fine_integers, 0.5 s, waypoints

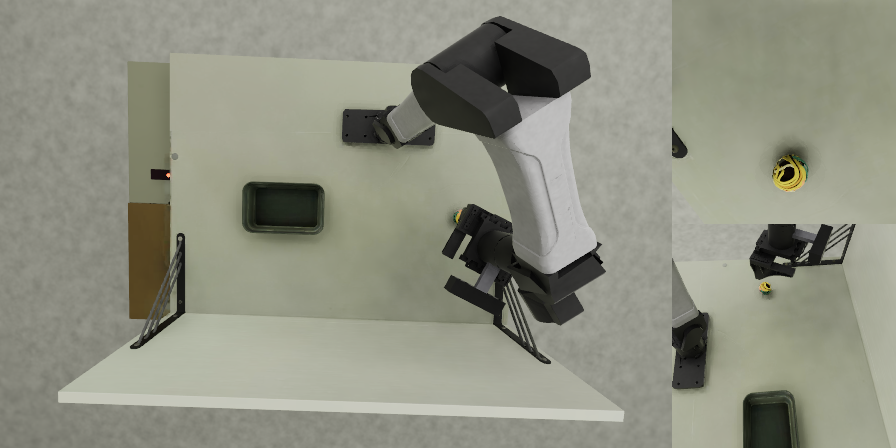R 186 177 99, -1 0 -100, -42 -91 0, 74. Camera 154 -112 717, 8 1 -100, -4 100 1
18586,17665,9853,30669,-6714,-148,7380

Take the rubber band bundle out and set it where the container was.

18315,17407,10242,30531,-6824,-173,7398
